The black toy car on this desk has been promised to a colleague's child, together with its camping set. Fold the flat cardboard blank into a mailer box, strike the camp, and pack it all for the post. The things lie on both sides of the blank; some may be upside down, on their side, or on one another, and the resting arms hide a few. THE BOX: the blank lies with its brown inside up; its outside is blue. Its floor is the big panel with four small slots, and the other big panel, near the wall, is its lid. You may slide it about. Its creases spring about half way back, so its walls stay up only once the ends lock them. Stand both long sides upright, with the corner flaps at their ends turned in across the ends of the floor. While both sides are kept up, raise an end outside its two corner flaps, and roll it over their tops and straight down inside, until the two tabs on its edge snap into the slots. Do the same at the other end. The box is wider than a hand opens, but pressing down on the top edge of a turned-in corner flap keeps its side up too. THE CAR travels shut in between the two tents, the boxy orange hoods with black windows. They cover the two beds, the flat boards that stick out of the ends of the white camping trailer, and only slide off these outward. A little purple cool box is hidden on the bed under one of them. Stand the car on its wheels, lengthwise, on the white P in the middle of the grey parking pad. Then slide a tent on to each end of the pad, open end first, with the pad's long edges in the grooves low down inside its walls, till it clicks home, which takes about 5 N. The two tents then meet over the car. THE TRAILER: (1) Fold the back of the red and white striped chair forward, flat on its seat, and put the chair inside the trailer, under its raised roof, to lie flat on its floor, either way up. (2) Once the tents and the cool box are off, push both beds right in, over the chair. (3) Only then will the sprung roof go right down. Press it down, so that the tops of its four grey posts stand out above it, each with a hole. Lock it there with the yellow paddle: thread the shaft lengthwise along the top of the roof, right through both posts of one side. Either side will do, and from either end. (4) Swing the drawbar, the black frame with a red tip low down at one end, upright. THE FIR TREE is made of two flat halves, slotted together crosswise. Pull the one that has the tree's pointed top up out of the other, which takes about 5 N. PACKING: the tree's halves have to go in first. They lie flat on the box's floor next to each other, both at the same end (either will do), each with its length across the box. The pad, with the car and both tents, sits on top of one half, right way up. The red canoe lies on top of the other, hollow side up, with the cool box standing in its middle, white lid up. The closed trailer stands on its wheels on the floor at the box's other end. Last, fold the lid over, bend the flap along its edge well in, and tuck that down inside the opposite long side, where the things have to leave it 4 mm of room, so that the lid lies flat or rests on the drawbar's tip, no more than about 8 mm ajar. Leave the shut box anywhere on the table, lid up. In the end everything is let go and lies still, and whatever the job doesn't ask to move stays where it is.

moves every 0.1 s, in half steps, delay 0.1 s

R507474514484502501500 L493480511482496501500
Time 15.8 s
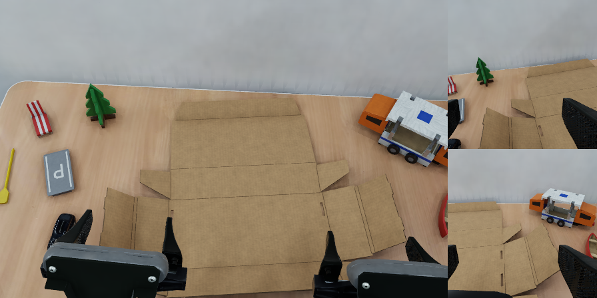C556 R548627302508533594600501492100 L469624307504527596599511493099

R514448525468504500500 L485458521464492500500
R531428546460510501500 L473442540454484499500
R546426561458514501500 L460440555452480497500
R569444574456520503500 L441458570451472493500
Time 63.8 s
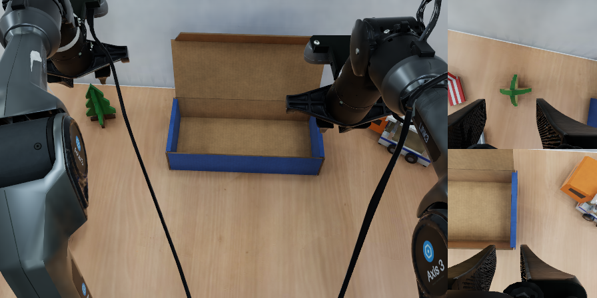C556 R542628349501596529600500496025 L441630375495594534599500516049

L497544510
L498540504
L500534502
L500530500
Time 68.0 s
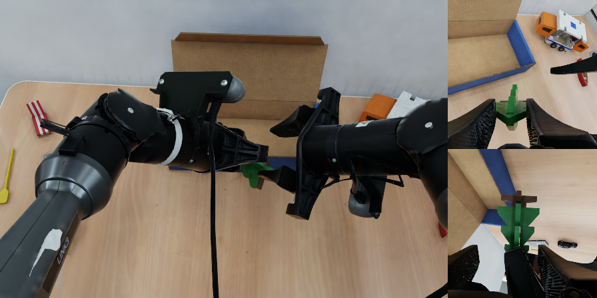C556 R516615327443572541469527409059 L507619330559572536579456458031

L506484502
L506486502
L506488502
L504490504
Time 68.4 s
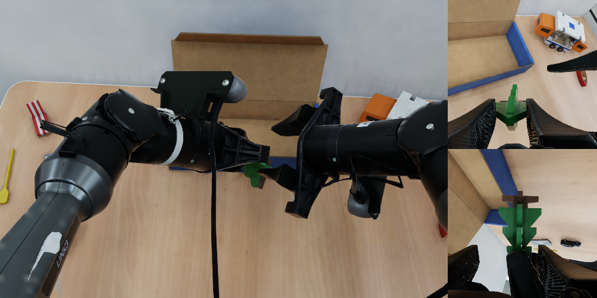C556 R516615327443571542467527410059 L507618330560571537579456457031

L502490504
L500492504
L500496502
hold
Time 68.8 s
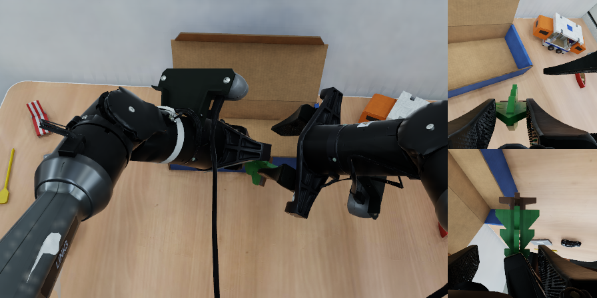C556 R516615327443571542467527410059 L508617331560571537579456457031

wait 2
R486516505
R476528508
R475528510
R477530510
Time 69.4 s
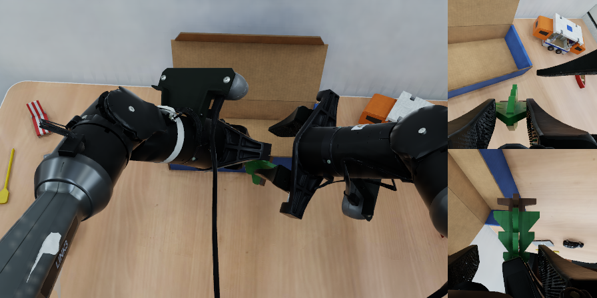C556 R514617328444571543466527410059 L508617331560571537579456457031

R479528509
R481526509498496500500
R482524507
R484522505
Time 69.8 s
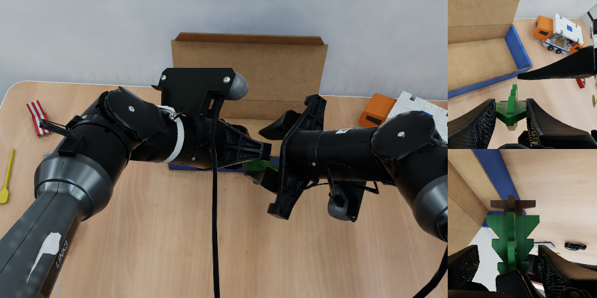C556 R512621330443570543465527410059 L508617331560571537579456457031

R488516503
R490514503
R488516505
R486520505
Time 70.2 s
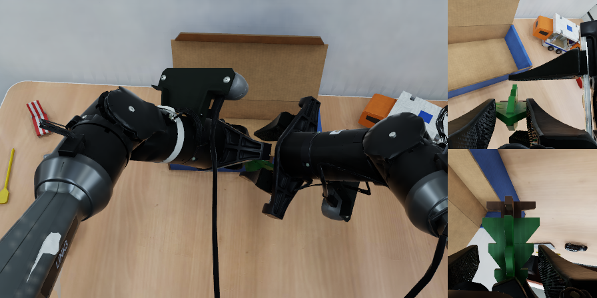C556 R510623331443570543465526410059 L508617331560571537579456457031

R488516503
R492512501
R494508500
R496508500
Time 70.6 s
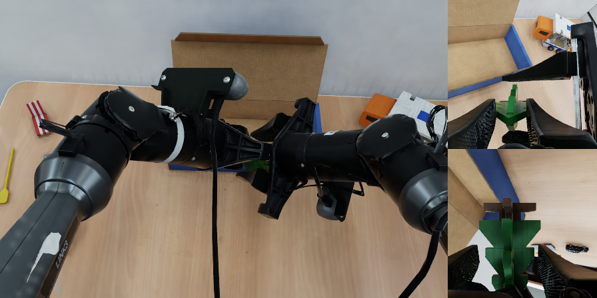C556 R509624331443570543465526410059 L508617331560571537579456457031

R496506498
R496506498500498498460
R496504498500498500460
R498504500500498500460
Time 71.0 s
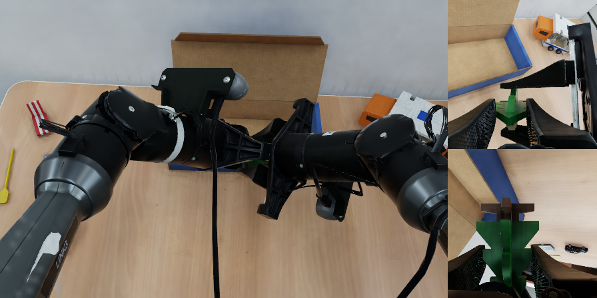C556 R509624331443570542466526410045 L508617331560571537579456457031

R500504500500498500460
R500504498500498500460
R500504498500498498460
hold
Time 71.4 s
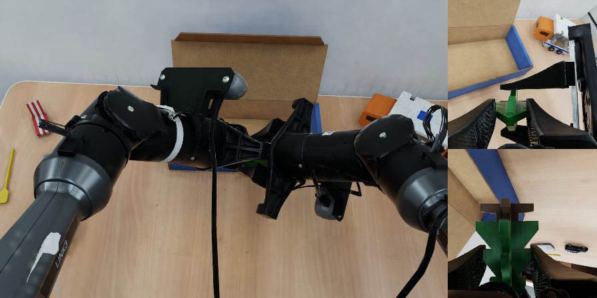C556 R508624331443570542466527410043 L507617331560571538579456457031

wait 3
R504506500 L498496498
R508510501498502500490 L494494498
R510516501 L492488499
R512520501 L490484499
R520530503 L486474499
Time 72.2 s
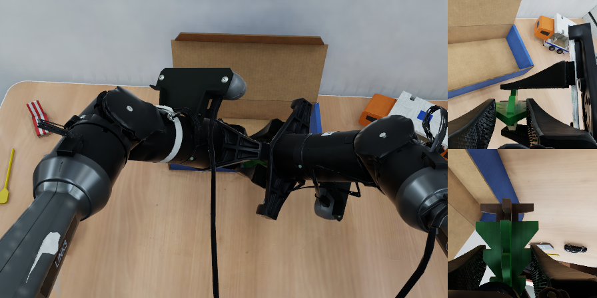C556 R508625331442570542467527410043 L507617331560571537579456457031

R528538504 L484462497
R532544506500504494490 L482456497
R524534504 L482462499
R514518505 L484472499
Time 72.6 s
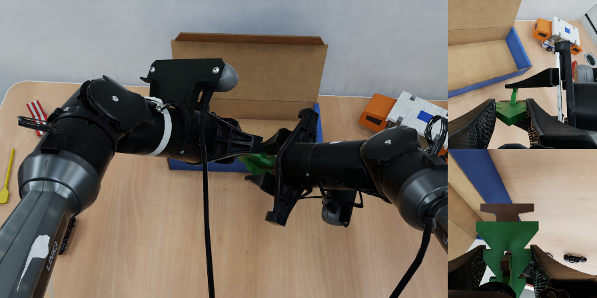C556 R512630332444571542467527410043 L505613330560571537578455457031

R508508503 L488482501
R506504504 L484486503
R506506504 L482488505
R508508505 L480486505
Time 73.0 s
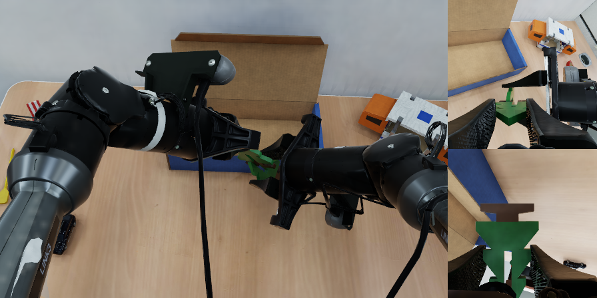C556 R514634332444572542468527409043 L505610329562570535577454456031

R510508505 L480484505
R508506505 L482486505
R504500504 L484492505
R502494504 L488498503
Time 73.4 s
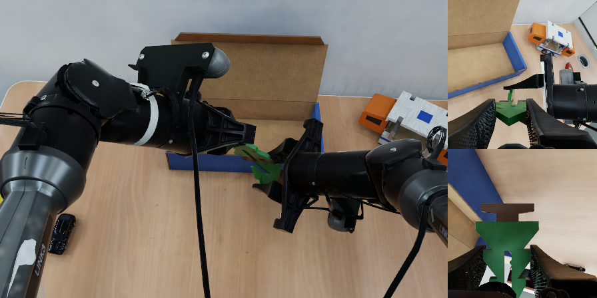C556 R515637332444572541468527409043 L503607329562570536577454456031

R502490506500504504490 L490504503
R503490508500504504490 L490504503
R502488506500504504490 L488504503
R500488506500504504490 L488504503
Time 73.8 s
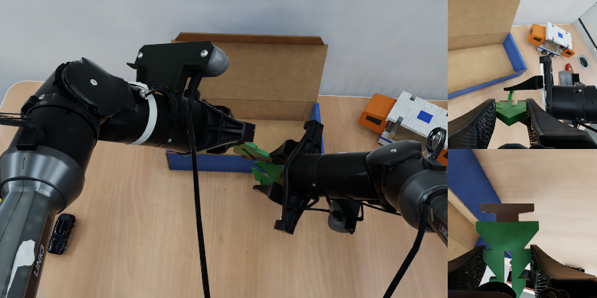C556 R515637331444572541468527409043 L503607329562570537577454456031

R498488506 L492504503
R498488504 L496502500
R498490504
R498492502
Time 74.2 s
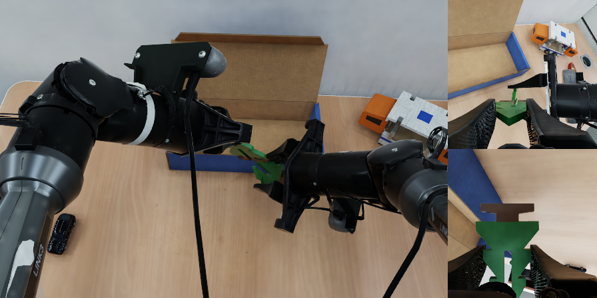C556 R515637332444572541467526409043 L502607329561571537578455457031

R498494502
R500496502
hold
hold
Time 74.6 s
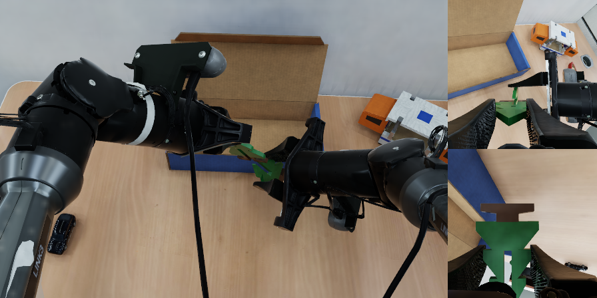C556 R515636332444571542466526410043 L502607329561571537578456456031

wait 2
R502486504505490492490 L472488496504494502490
R503472510509480483490 L443476490508490505490
R516474529521450452490 L425468483513486507490
R529486544529424426490 L422468479513488507490
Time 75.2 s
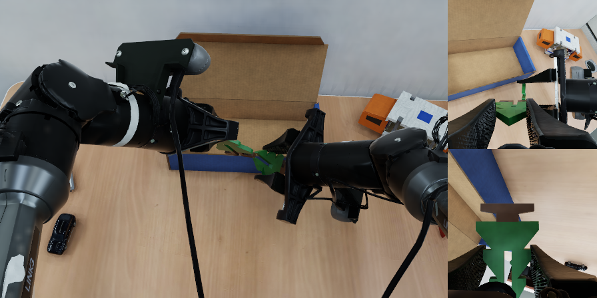C556 R516632335444572542473532409043 L496604329557570543581458460031

R535500550530416416490 L451478483508494505490
R537512546528416416490 L479490489
R535516544523420418490 L500498494
R535514546523422418490
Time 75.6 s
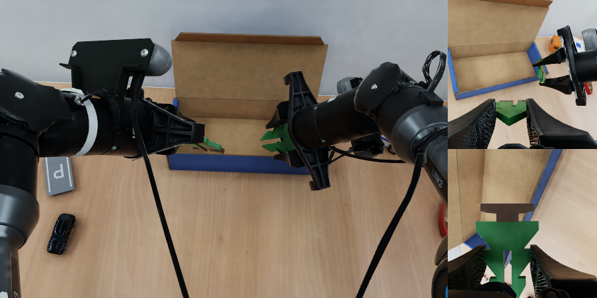C556 R520630342459584535522547414043 L487601327553569549585462463031

R535512548520422416490
R537510550518422415490
R542510559514416403490
R547510567509410391490
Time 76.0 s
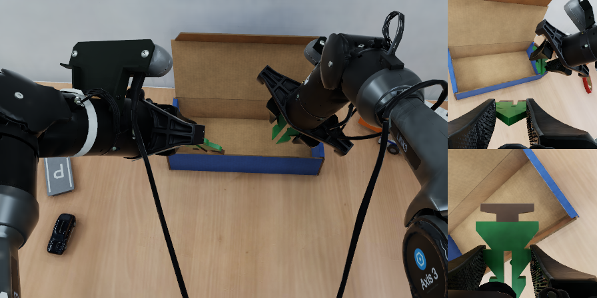C556 R525631351488594533578530444043 L487601327553570548584462462031

R542516561503420400490
R538520552500432414490
R524544534494454442490
R516562523487470461490
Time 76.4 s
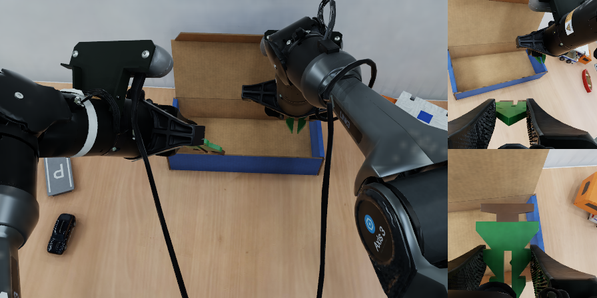C556 R530633359518592535597489480043 L487601327553570548584462461031

R507548514491484479490
R503526510495488488490
R501506508500492494490
R499500508502492494490
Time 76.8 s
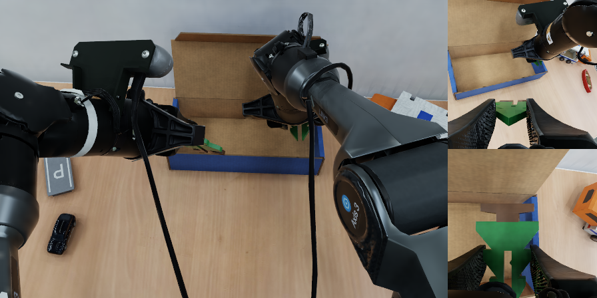C556 R533640360527591532596474491043 L487601327553569548584462461031

R499500508502492496490
R499502508502494496490
R498502506502494496490
R498502506
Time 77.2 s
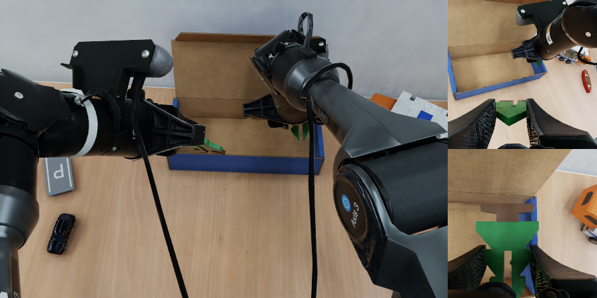C556 R533640361528590532596473492043 L487601327554569548584462461031

R498500504
R498502504
hold
hold
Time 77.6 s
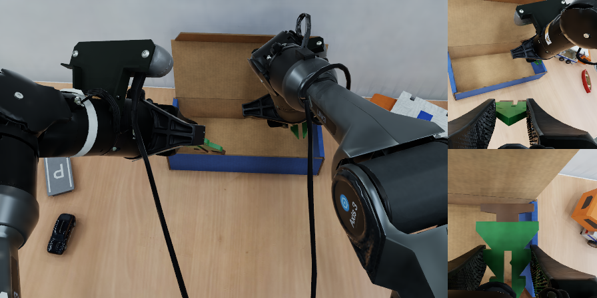C556 R533640362528590533596472494043 L487601327554569548584462461031

hold
hold
R500524500
R498546500
R498546498
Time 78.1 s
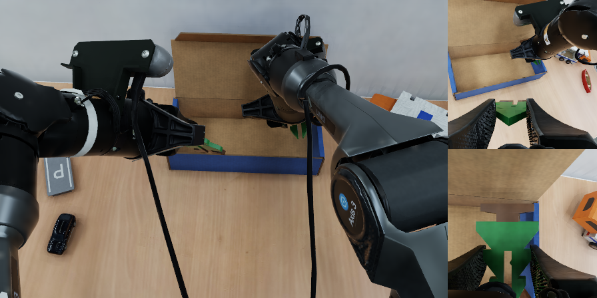C556 R533641362528590534596472494043 L487601327554569548584462461031

R500546498
R500538498
R500536498
R500532498
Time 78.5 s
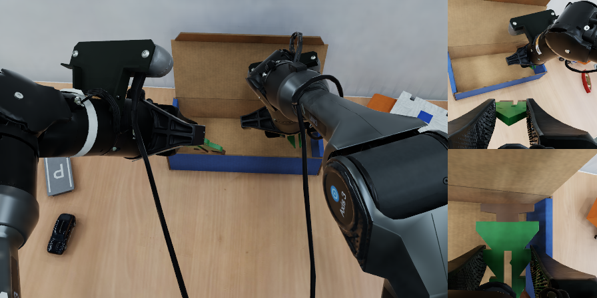C556 R533649362528590534596472495043 L487601327554569548584462461031

R500526498
R500522496
R500522496
R500522496
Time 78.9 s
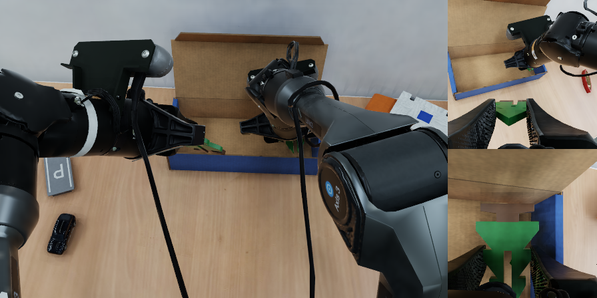C556 R533653362528590534596472495043 L487601327554569548584462461031

R502522496
R502518496
R502512494
R502506494
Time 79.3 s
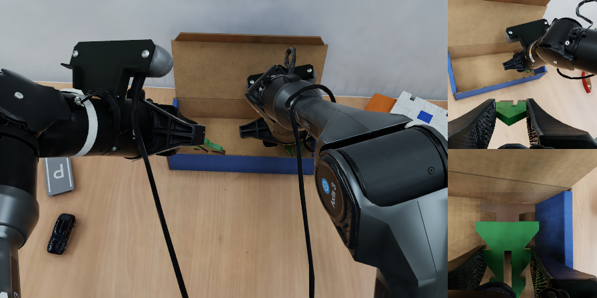C556 R532655363528590534596472495043 L487601327554569548584462461031

R502504494500504502514
R502504496500504502509
R502504496500504502506
R500502496
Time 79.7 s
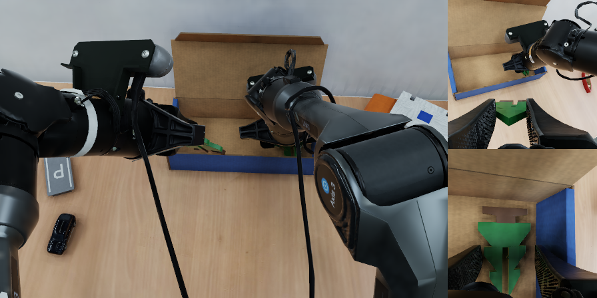C556 R532656362528590534596472495052 L487601327554569548584462461031

hold
hold
hold
hold
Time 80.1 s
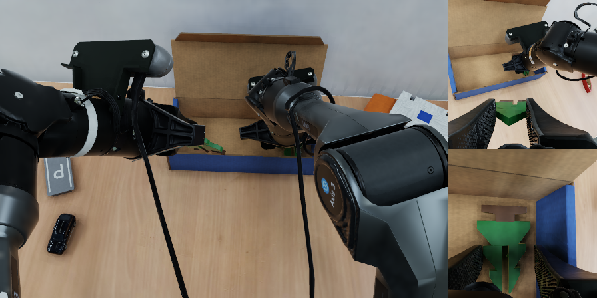C556 R532656362528590534596472494052 L487601327554569548584462461031

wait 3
R497462486
R494428470 L502500500
R491408460498502502500 L518520503477480482490
R491408455496506504500 L534542506452460465490
R492430444499534522500 L545558509433440454490
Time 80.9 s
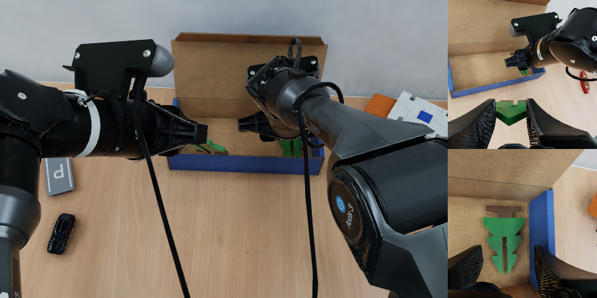C556 R531647360527589536596474493052 L488601327554569548584460463031

R494446440505562540500 L545566511425434453490
R492464434508584554512 L545568511423430459490
R493480432504596560512 L545570511421430463490
R493488430502602562506 L545570511424428469490
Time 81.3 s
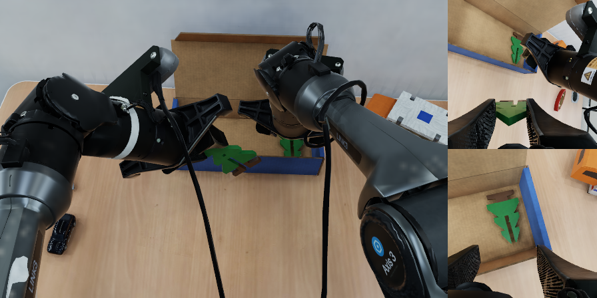C556 R529636350519593532592495462060 L498611327558572537571433520031

R491488430500604562500 L543570511424426473490
R491488430496604562509 L543570509426426477490
R490486435496604562509 L545570509426424479490
R488486435492604563500 L545570509429422483490
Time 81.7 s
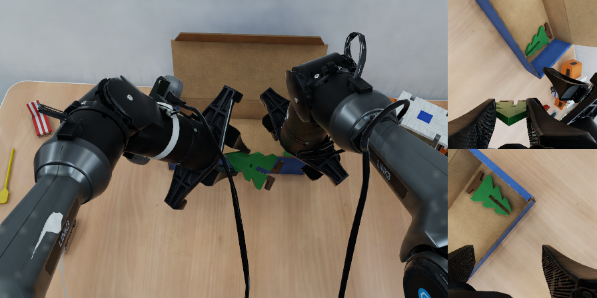C556 R528634339504596527553521418069 L506622328557577528541444572031

R486484437492606563500 L545570509431422487490
R487488461493572545500 L528548506453448493490
R491494483496538524500 L512526505478472499490
R496498496499512510500 L500510506496492502490
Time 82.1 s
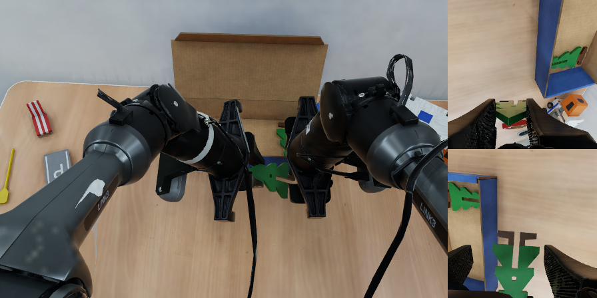C556 R526631329490596525499525403071 L513631328555581520505472596031

L499504508
L498504506
L498504506
L498504506
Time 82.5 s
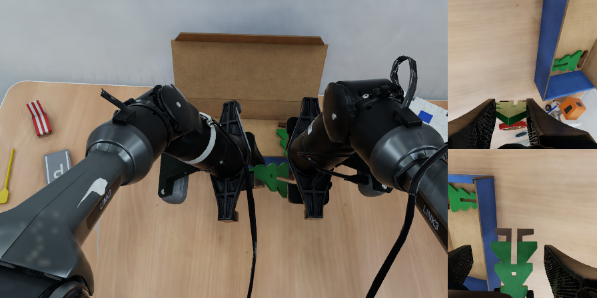C556 R526631329489596525496525403071 L513631329554582521503473596031

L498502504
hold
hold
hold
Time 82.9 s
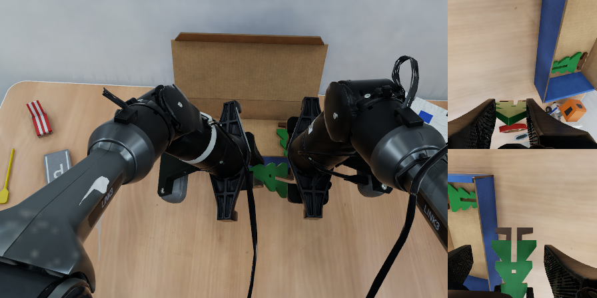C556 R526631329488596525495525403071 L513632329553582521504473596031

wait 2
R494516504
R492530505
R488536507
R488538505
R488530505500498498500
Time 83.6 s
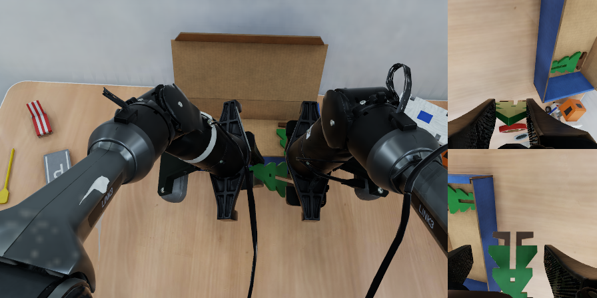C556 R526635330488596526495526404071 L513632329553582521504473596031

R490526505
R492524505
R494524504
R494524502
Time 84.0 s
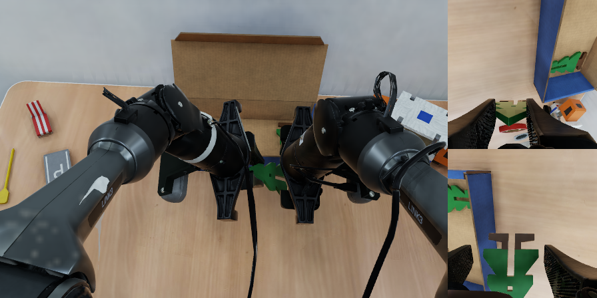C556 R525638331488596527495527404071 L513632329553582521504473596031

R494524502
R496518500
R498514500
R498510500
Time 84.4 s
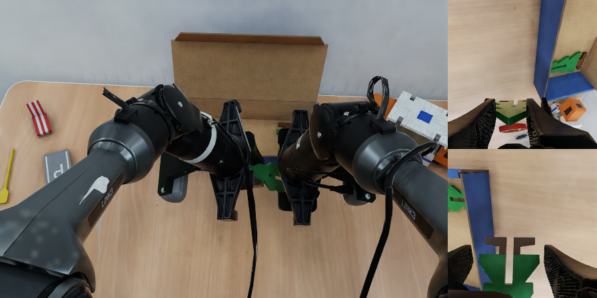C556 R524640331488596527496527404071 L513632329553582521504473596031

R498508500
R498508498
R496508498498500500460
R498506498498500500460
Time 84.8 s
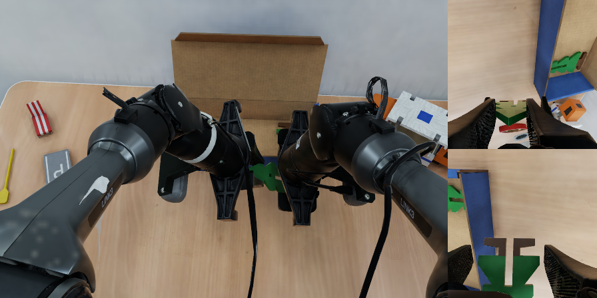C556 R524641331488596527496527404071 L513632329553582521504473596031

R498504500498500500460
R500502500498500500460
R500502500500500500460
R500500500500500500460
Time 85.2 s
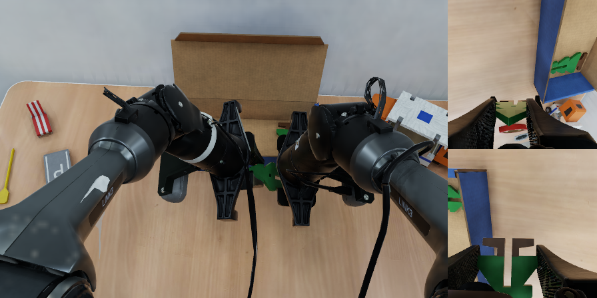C556 R524641331488596526496526404055 L513632329553582521504473596031

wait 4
L500498500500498500516
L498498502500498500516
L498498502500498500513
hold
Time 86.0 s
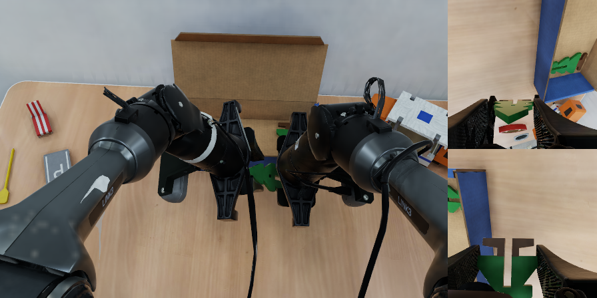C556 R524642331488596526496526403055 L513632329553582521503473596044

L488480495
L475464490
L465450484
L461446483
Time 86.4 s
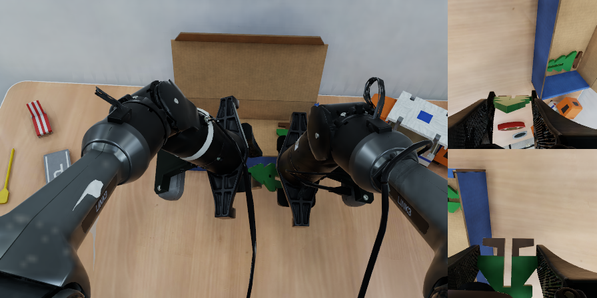C556 R524642331488596526496526403055 L511628329553582522503472596045

L471464486
L483482491
L492496495
L496500496
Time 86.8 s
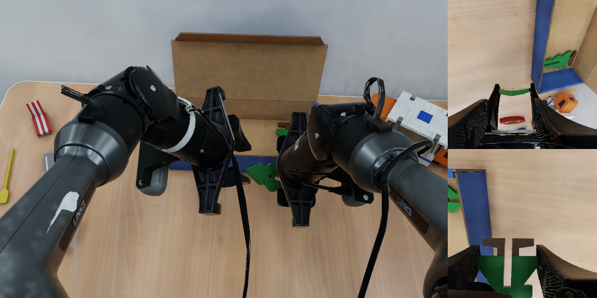C556 R524642331488596526496526403055 L507623327553582522503472596045

L496500498
L496500498
L496500498
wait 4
R497472510512490497490 L445516512509514517507
R495442520524480492490 L392530527518528535507
R490442557534444472490 L352542536521544547500
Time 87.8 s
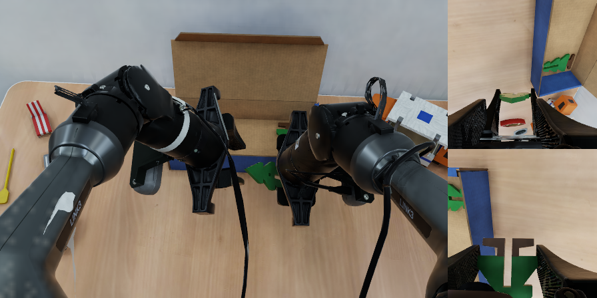C556 R524640331488595528497528404055 L502623328550583523506470595050

R486456591539410447490 L340548541518552553500
R485476607536394433490 L340550539511556551507
R485490609529394428490 L340550539505560550507
R485496607527398426490 L340548537501566546500
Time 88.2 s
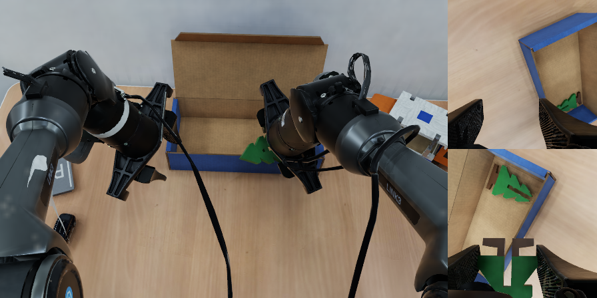C556 R521633344494591542546540420055 L476630335531593521539467586056

R485496605525402426490 L340548537497568542500
R481500611525400422490 L340548537493572539507
R480506616522398416490 L340548537489576539507
R484536589510420433490 L340546537484580537500
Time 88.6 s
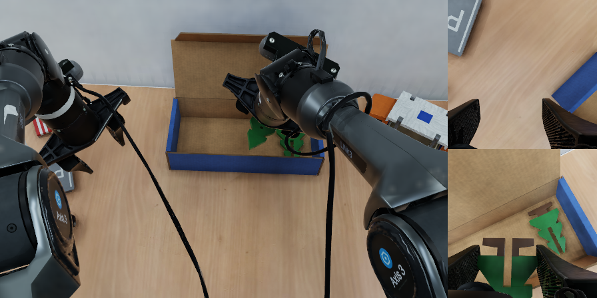C556 R518633361503585552591518464055 L449637342515598511574481565062

R490562559497446452490 L340546535482580535500
R496552528494472474490 L395534521488556523500
R499526516497486488490 L451520509493530511500
R499502512504492494490 L488510503496512502500
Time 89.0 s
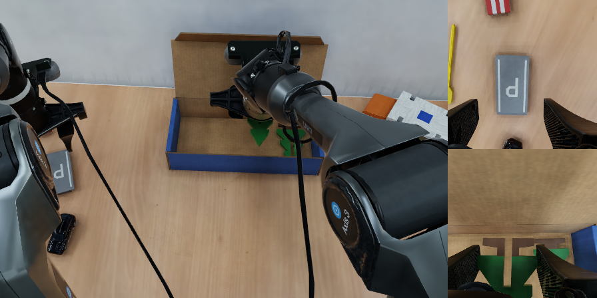C556 R516641369508585552600496492055 L427643347501600502594499535064

R499494512504494496490 L500506504
R499496512504496498490 L502508502
R499496510 L502508502
R501498508 L502506502
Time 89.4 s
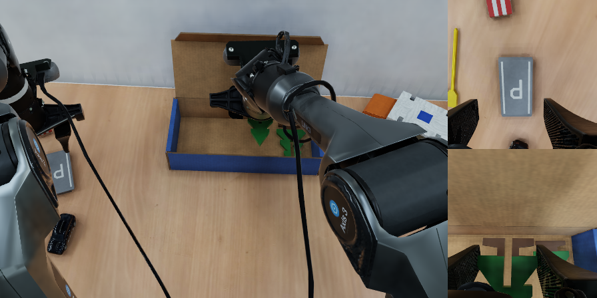C556 R516642370508585553600494494055 L425643347500600501595500531064

R500500504 L502504502
hold
hold
hold
